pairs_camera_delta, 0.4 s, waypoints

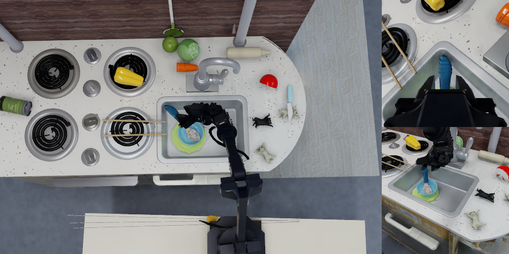R -18 -37 1330, -64 -11 76, 63 -64 44, 31. Camera 1321, -1 -19 -98

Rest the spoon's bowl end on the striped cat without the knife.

position x=-15 y=+10 z=+37 rotation rx=+0.8 ry=+0.5 rz=-1.8 grip=+1
